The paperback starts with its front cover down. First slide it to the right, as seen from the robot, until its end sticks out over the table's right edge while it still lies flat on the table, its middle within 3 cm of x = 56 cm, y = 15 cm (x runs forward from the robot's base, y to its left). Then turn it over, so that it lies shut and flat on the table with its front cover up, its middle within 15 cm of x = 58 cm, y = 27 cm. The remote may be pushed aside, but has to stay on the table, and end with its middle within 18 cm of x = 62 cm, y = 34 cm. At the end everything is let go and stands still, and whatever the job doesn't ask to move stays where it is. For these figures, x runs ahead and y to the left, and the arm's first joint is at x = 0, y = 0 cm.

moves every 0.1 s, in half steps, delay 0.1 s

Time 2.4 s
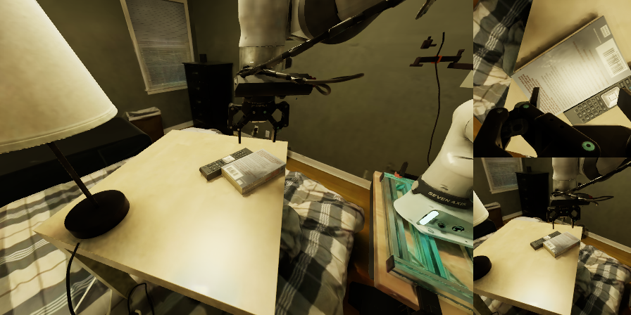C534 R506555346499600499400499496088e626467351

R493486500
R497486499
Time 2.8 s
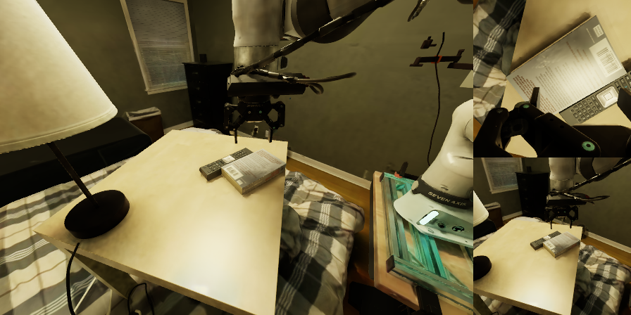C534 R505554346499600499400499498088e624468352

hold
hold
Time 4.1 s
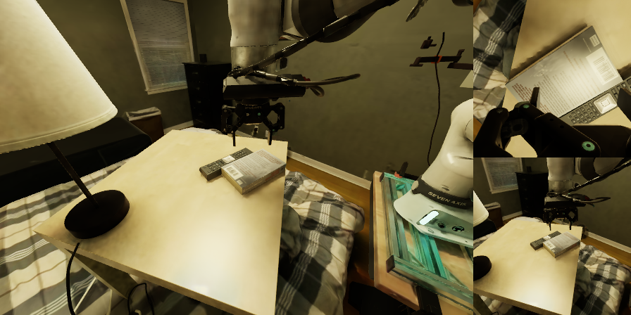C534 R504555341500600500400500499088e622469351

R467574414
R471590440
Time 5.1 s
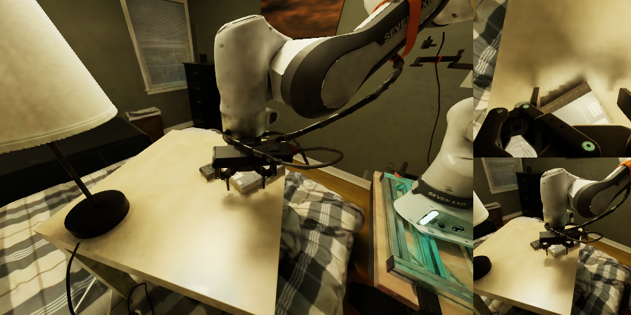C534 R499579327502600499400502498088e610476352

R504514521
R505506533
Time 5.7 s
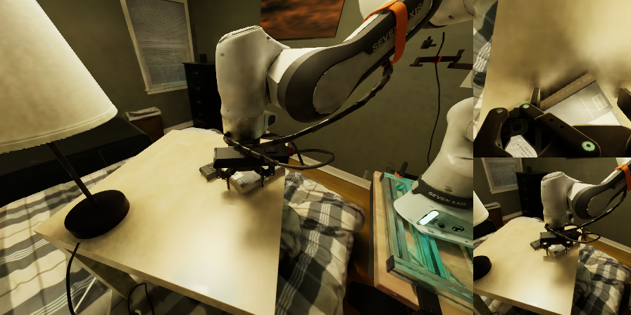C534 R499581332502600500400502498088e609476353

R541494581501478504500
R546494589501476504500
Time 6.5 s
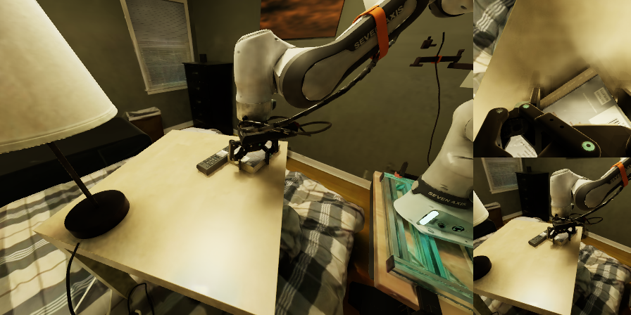C534 R507581356503600500403503476088e618472357

R561496582499474506500
R559494572499476506500
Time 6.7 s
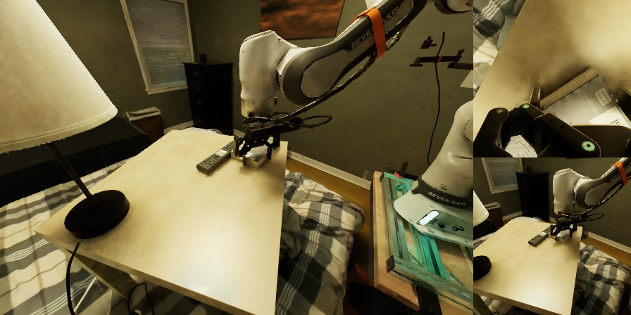C534 R510581362503600500405503470088e620471358

R555494562499478506500
R550494551499482506500
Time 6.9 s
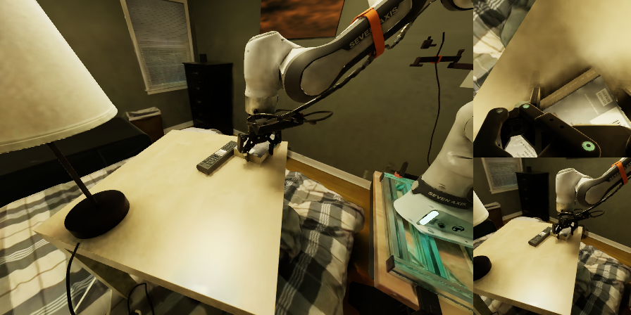C534 R513581368503600500407503464088e622470358

R546494544499484506500
R541494538499486506500
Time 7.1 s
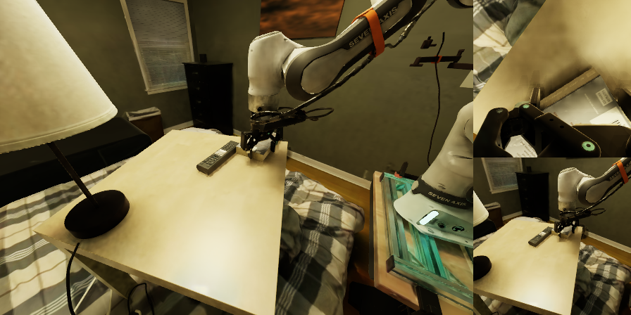C534 R516581371503600500408503460088e624469358

R538494533499488506500
R531496522499492506500
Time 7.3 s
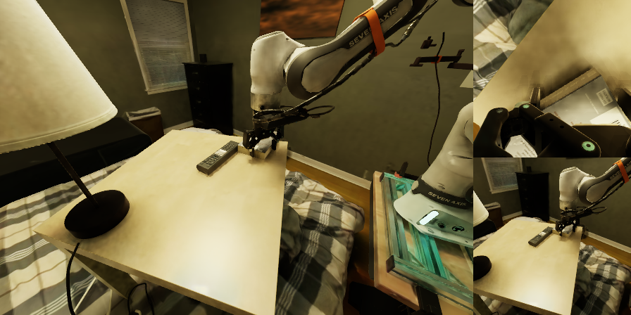C534 R517581374502600500410502457088e625469358

R526498514499496506500
R522498507
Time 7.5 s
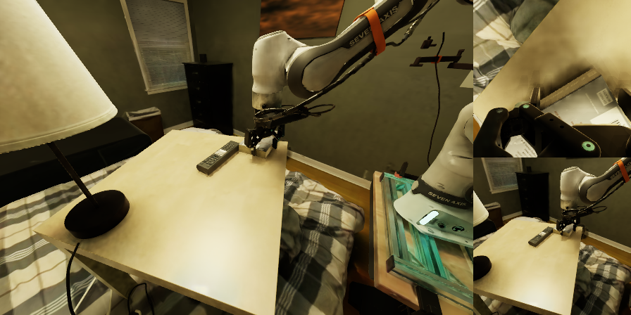C534 R518581375502600501410502456088e626468358

R520498506
R519498507
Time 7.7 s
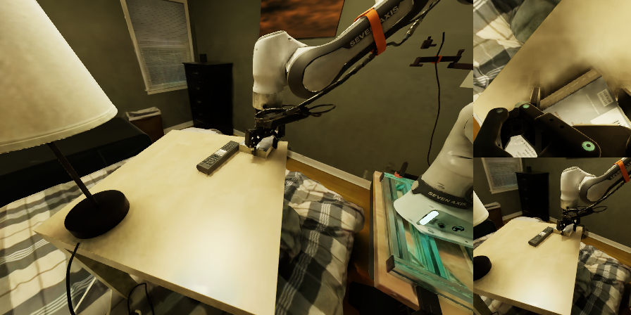C534 R519581375502600501410502456088e626468357

R519496507
R518496505
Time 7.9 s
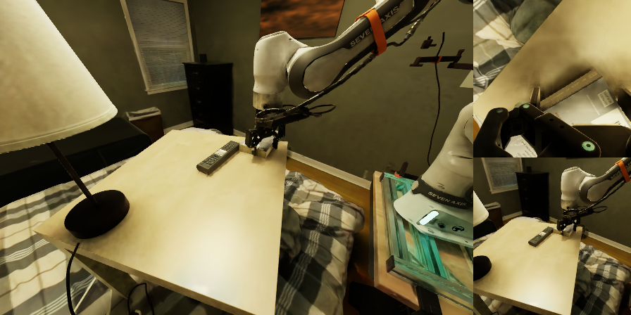C534 R519581375501600500410501456088e627468357

R515496505
R508496502
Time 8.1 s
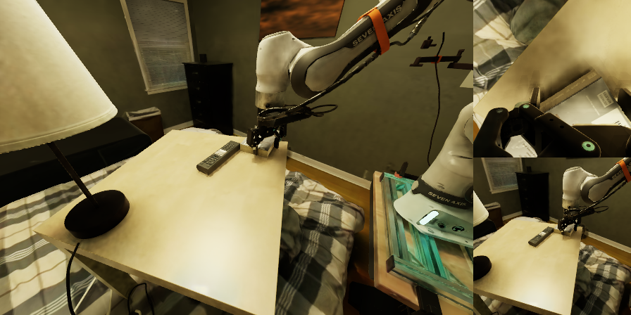C534 R521581376500600500411500455088e629467356

hold
hold
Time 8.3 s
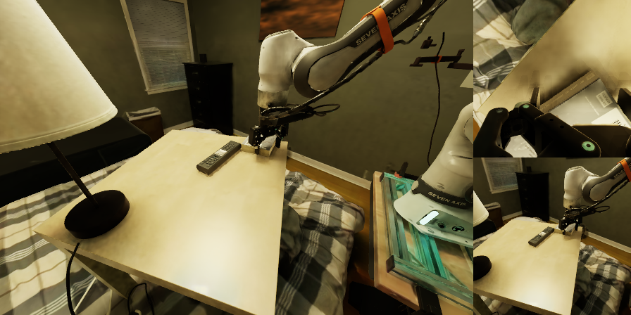C534 R521580376500600500411500455088e629467356

R494502499
R494502499
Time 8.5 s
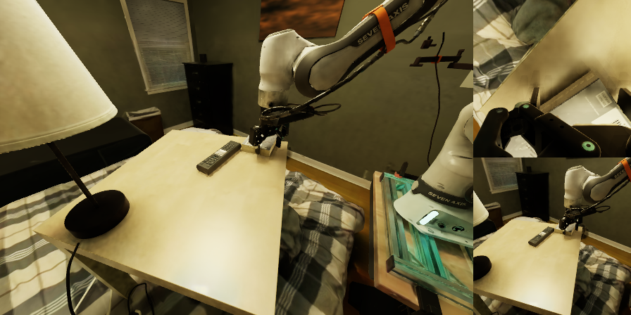C534 R522580376500600500411500455088e630466355

R494502499
R494502499
R494502499
R494502499
R494502499
R494502499
R494502499
R494502499
R494502499
R494502499
hold
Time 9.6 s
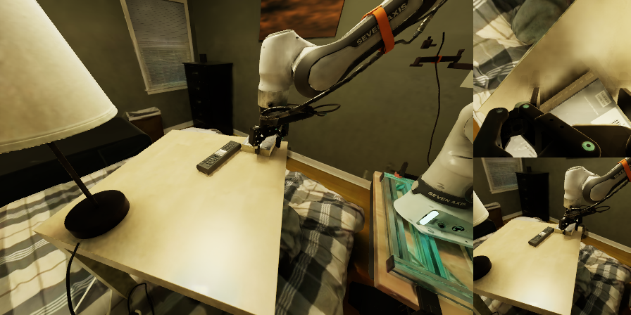C534 R521580376500600500411500455088e629467356

hold
hold
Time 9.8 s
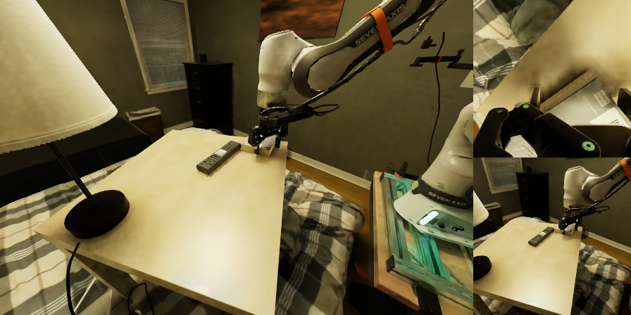C534 R521581376500600500411500455088e629467356

hold
hold
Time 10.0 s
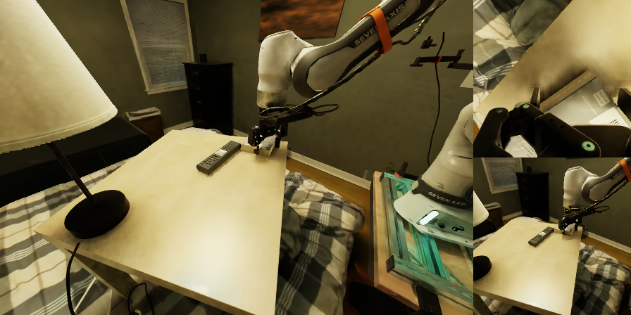C534 R521581376500600500411500455088e629467356

hold
R506492487
R510486475
R511454476
R512422482
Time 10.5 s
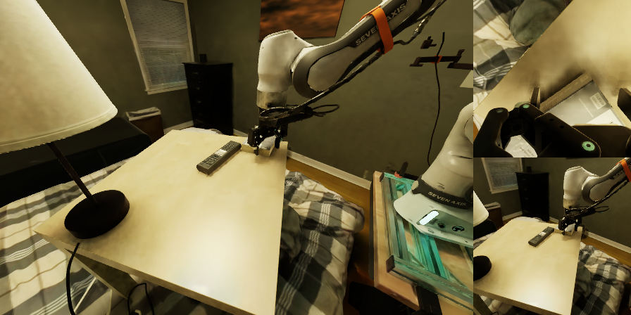C534 R520580375500600499411499455088e629467356

R518398510484494515500
R522386533469486530500
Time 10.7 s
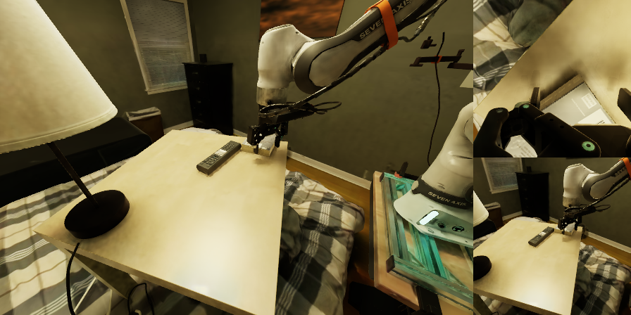C534 R519576373499600498411498454088e631466354

R532392575455478541478
R545406609452476548478
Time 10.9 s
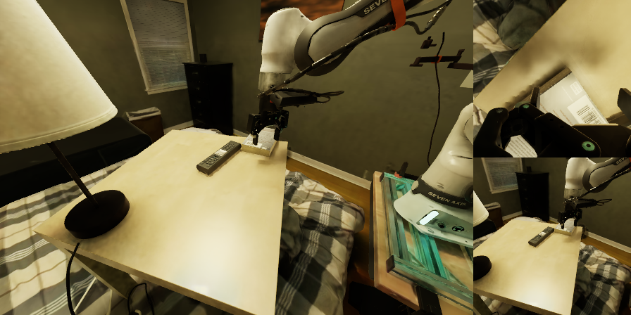C534 R518568374491599488414486452086e635465353

R550432627449474550481
R548452631449474553490
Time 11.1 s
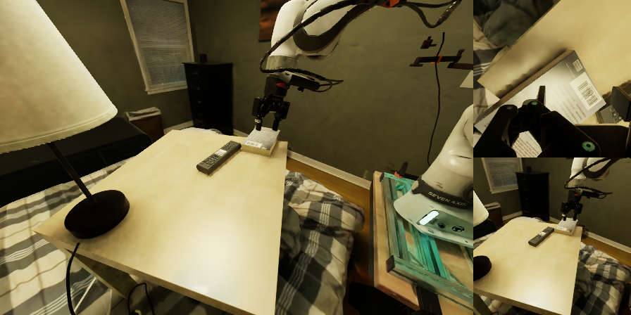C534 R520560383479594474419469450071e639464353

R540476627447472554500
R529492625445472555500
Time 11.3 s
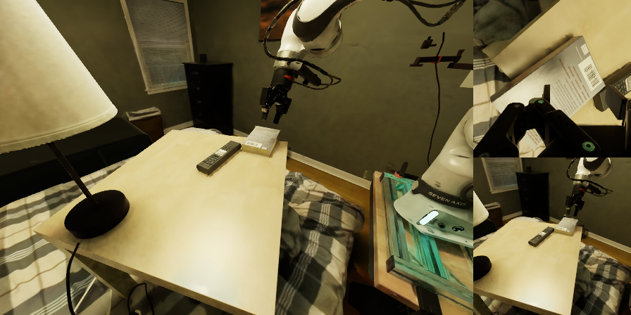C534 R525556393469586460428451451066e641464355

R516516616443470556500
R506536611442470554500
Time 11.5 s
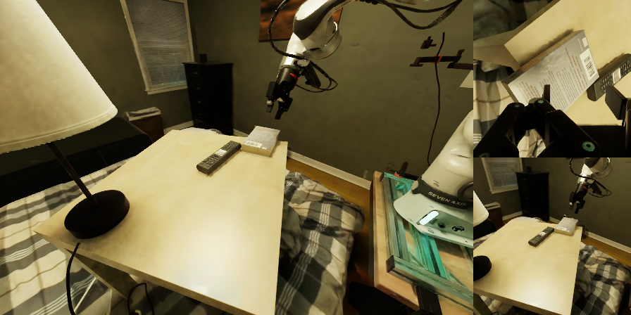C534 R528555402461575446439435454066e639465362

R499558597442470554500
R494570583441470556500
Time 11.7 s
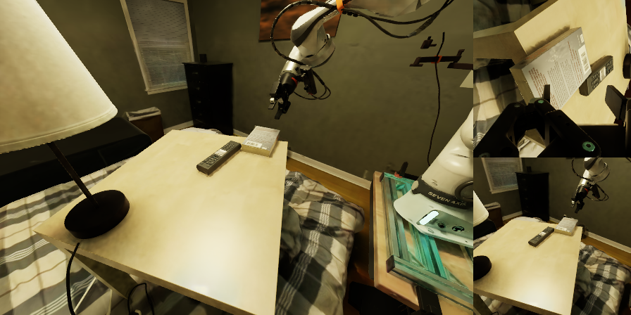C534 R530557409455560434452421461066e636470372

R490578561441472556500
R487580546442472554500
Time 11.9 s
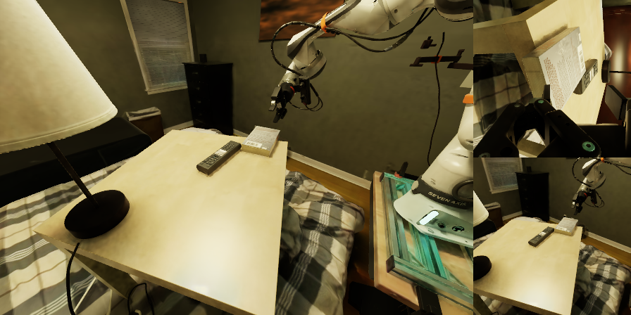C534 R531562414453543423466411470066e631477384

R485570529448474548500
R485556517455476544500
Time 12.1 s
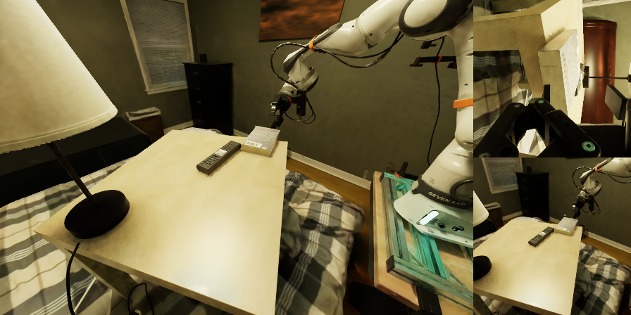C534 R531569417454525415480404482066e627488396

R483540507467482534500
R483526504478488524500
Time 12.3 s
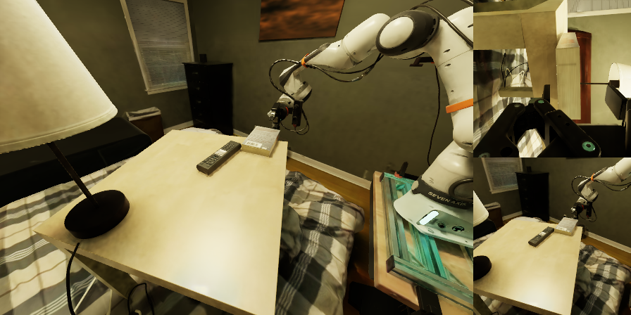C534 R530574417456510411491401493066e624499404

R489508505488492515500
R494492506494494509500
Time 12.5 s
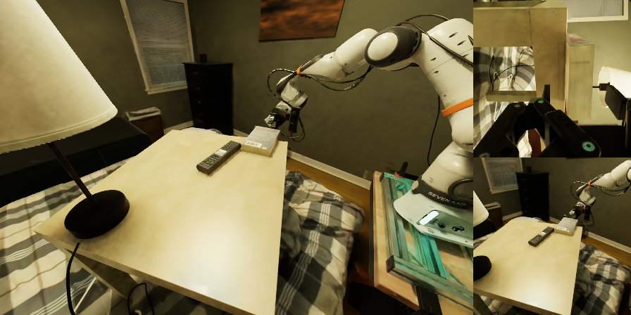C534 R529578416458503409497400498066e623506408

R498484508
R503482508
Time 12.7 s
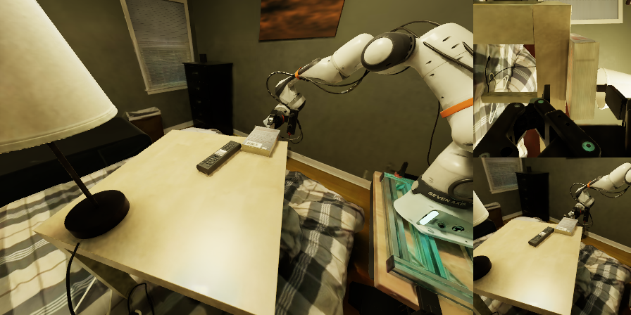C534 R528578416460501409499400500066e622509409

R504486507
R505490504
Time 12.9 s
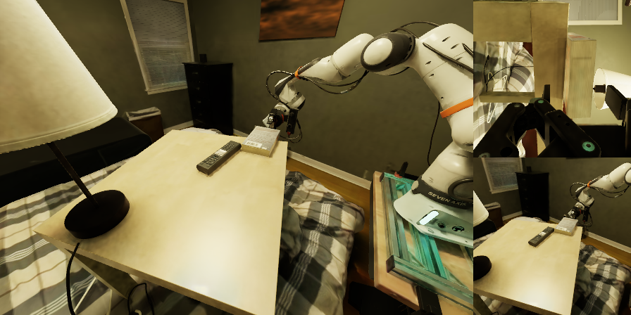C534 R528577417460501408500400499066e622509409

R505494504
R504498502
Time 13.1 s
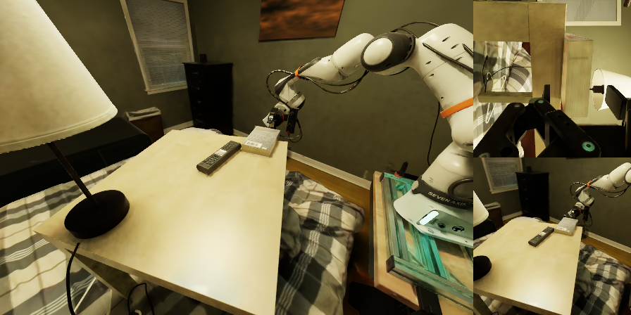C534 R528577417460500408501400499066e622509409

hold
hold
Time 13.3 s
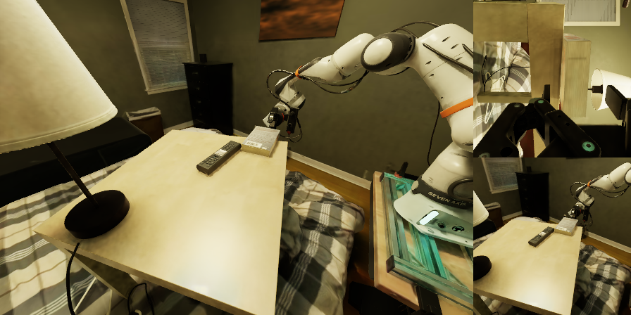C534 R529576417460500408501400500066e622509409

hold
hold
